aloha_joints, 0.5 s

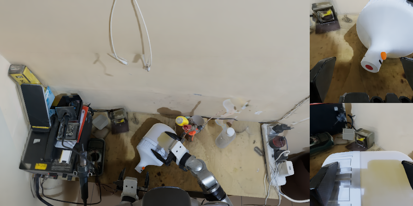R joints -7 -21 21 -34 17 37 18, 262 6 133, 61 74 -26, 77 -63 1, 81. L joints 52 11 -19 -44 6 5 -2, 158 101 83, 90 -20 -39, -21 -98 0, 81. Camera 10 32 1117, 39 -1 -92, -1 -100 0
[0.906, 0.188, -0.338, -0.767, 0.106, 0.094, -0.038, 1.00, -0.121, -0.360, 0.371, -0.597, 0.296, 0.652, 0.310, 1.00]

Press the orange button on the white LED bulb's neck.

[0.830, 0.211, -0.238, -0.745, 0.017, 0.137, -0.087, 1.00, -0.115, -0.369, 0.372, -0.588, 0.298, 0.676, 0.310, 1.00]
